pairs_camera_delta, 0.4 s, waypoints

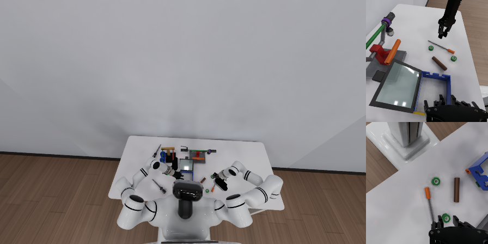R 262 460 1157, -19 53 83, -72 -64 25, 28. L -7 442 1144, 56 53 63, 6 74 -67, 19. Camera 1281, 0 -63 -78

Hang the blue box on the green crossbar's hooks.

R: position x=-13 y=+46 z=-16 rotation rx=-4.5 ry=+0.3 rz=-11.8 grip=-1 | L: position x=+2 y=+31 z=-1 rotation rx=+3.8 ry=+1.2 rz=+8.4 grip=-1
